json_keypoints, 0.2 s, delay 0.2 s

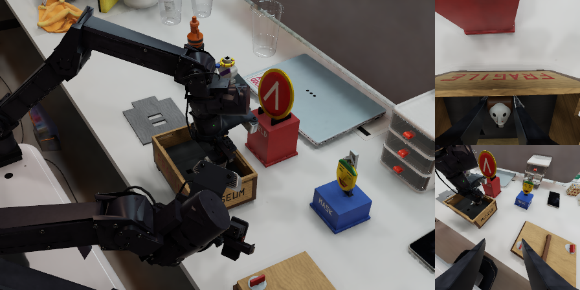R 222 -283 200, 76 36 -53, 43 -90 0, 59. L 376 -26 56, 17 -1 -98, -10 -99 0, 43. Camera -118 -784 890, 41 63 -66, 84 -55 0
{"right": {"points": [130.2, -326.4, 263.9, 204.9, -247.1, 200.0, 239.0, -318.4, 200.2]}, "left": {"points": [355.4, -24.0, 174.4, 373.0, -57.3, 56.1, 379.4, 5.8, 56.3]}}

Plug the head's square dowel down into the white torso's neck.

{"right": {"points": [130.1, -326.3, 263.9, 204.7, -246.6, 199.9, 239.2, -318.9, 200.3]}, "left": {"points": [355.6, -24.6, 173.4, 375.8, -36.8, 55.3, 377.8, -16.9, 55.3]}}
